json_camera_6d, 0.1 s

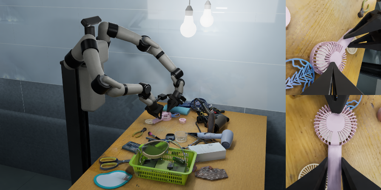R 96 133 1940, 35 68 64, 72 24 -65, 22. L 156 96 1992, -50 82 -28, -76 -57 -29, 0. Camera 823, 0 -94 -34
{"right": {"position": [0.096, 0.133, 1.940], "rotation": [0.596, -0.690, 0.410, 0.722, 0.237, -0.650], "gripper": 0.022}, "left": {"position": [0.156, 0.096, 1.992], "rotation": [0.401, -0.066, -0.914, -0.765, -0.573, -0.294], "gripper": 0.000}}

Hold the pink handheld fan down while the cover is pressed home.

{"right": {"position": [0.091, 0.139, 1.941], "rotation": [0.600, -0.685, 0.413, 0.722, 0.242, -0.648], "gripper": 0.038}, "left": {"position": [0.152, 0.102, 1.994], "rotation": [0.405, -0.053, -0.913, -0.761, -0.574, -0.304], "gripper": 0.000}}
